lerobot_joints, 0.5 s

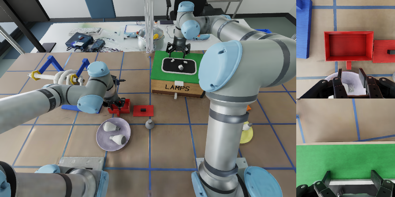R joints 94 -53 67 -105 -90 13, 728 -175 158, 1 0 -100, -14 -99 0, 88. L joints -96 -86 -132 -51 91 -7, 367 201 97, 0 0 -100, 0 -100 0, 40. Camera 1 -5 750, 55 3 -83, 1 -100 -2
{"right_j1.pos": 94.1, "right_j2.pos": -53.0, "right_j3.pos": 67.1, "right_j4.pos": -105.2, "right_j5.pos": -90.4, "right_j6.pos": 13.2, "right_grip.pos": 100, "left_j1.pos": -95.6, "left_j2.pos": -86.5, "left_j3.pos": -132.3, "left_j4.pos": -50.5, "left_j5.pos": 90.6, "left_j6.pos": -6.6, "left_grip.pos": 46}

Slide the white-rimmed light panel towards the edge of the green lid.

{"right_j1.pos": 94.6, "right_j2.pos": -57.1, "right_j3.pos": 73.9, "right_j4.pos": -107.7, "right_j5.pos": -90.3, "right_j6.pos": 13.7, "right_grip.pos": 100, "left_j1.pos": -95.6, "left_j2.pos": -86.5, "left_j3.pos": -132.3, "left_j4.pos": -50.5, "left_j5.pos": 90.6, "left_j6.pos": -6.6, "left_grip.pos": 46}
